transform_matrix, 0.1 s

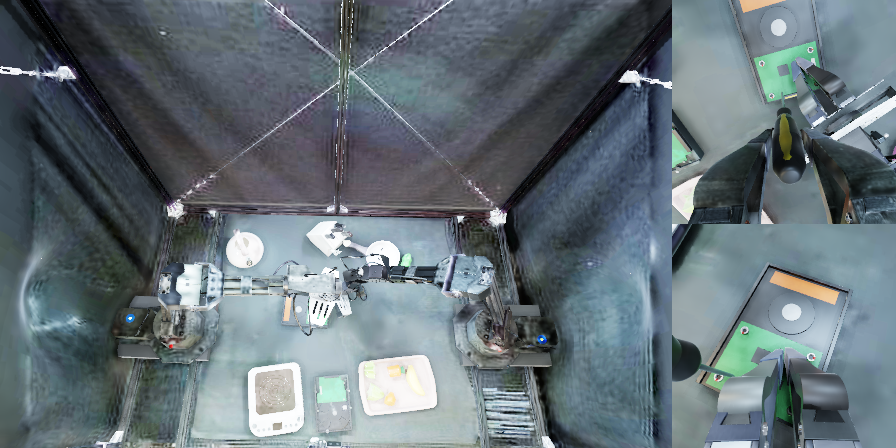R 80 65 38, -24 66 -71, 94 35 0, 0. L 46 42 164, 6 11 -99, 96 -26 3, 20. Camera -234 23 1242, 45 -1 -89, 1 -100 2
right matrix: -0.244 0.938 -0.245 0.080 0.671 0.346 0.656 0.065 0.700 -0.004 -0.714 0.038; gripper: 0.000
left matrix: 0.259 0.964 0.055 0.046 0.959 -0.264 0.108 0.042 0.119 0.025 -0.993 0.164; gripper: 0.020

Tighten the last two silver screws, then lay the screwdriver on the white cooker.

right matrix: -0.227 0.947 -0.227 0.090 0.679 0.321 0.660 0.055 0.698 -0.004 -0.716 0.030
left matrix: 0.279 0.959 0.050 0.040 0.954 -0.283 0.100 0.041 0.110 0.020 -0.994 0.163; gripper: 0.000
